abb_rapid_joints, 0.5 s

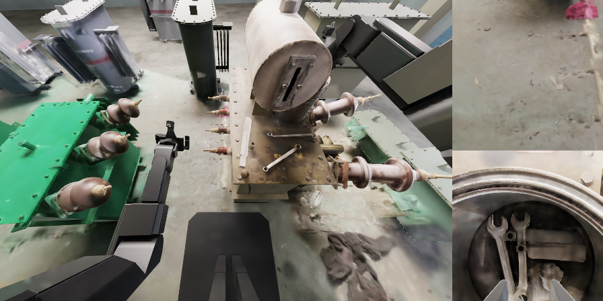R joints -71 35 59 -53 -69 -8 71, 772 -331 206, 41 11 -91, 8 -99 -8, 24. L joints 5 -8 0 85 -1 1 -34, 601 278 -26, 83 12 -55, 3 -99 -16, 99. Torso joints 40. Base. Camera 219 26 497, 51 0 -86, 0 -100 1
T_ROB_R: MoveAbsJ [-71.2,35.2,58.5,-53.3,-69.4,-8.4,71.2], vmax, fine, tool0;
T_ROB_R: g_MoveTo 24.3;
T_ROB_L: MoveAbsJ [4.9,-8.3,0.3,85.5,-1.1,0.8,-34.3], vmax, fine, tool0;
T_ROB_L: g_MoveTo 98.9;
Set_torso [40.0];
Set_base [0.0,0.0,0.0];

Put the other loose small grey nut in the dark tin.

T_ROB_R: MoveAbsJ [-64.0,51.3,54.5,-84.0,-73.4,-19.3,74.2], vmax, fine, tool0;
T_ROB_R: g_MoveTo 24.8;
Set_base [0.0,0.0,0.1];
